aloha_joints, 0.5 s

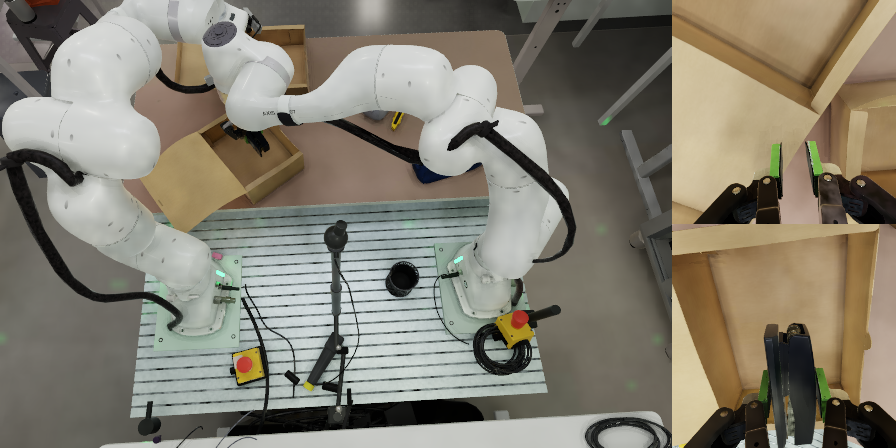R joints 50 31 16 -79 -8 110 35, 332 214 127, 0 0 -100, 56 -83 0, 37. L joints -24 -1 10 -120 0 120 44, 526 279 140, 0 0 -100, -83 -56 0, 21. Camera -295 28 1081, 35 -2 -94, -6 -100 0
[-0.415, -0.015, 0.177, -2.098, 0.007, 2.094, 0.764, 0.25, 0.877, 0.535, 0.273, -1.385, -0.145, 1.912, 0.615, 0.45]

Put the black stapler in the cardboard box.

[-0.415, -0.015, 0.178, -2.098, 0.007, 2.094, 0.764, 0.25, 0.876, 0.562, 0.270, -1.443, -0.157, 1.995, 0.603, 0.00]
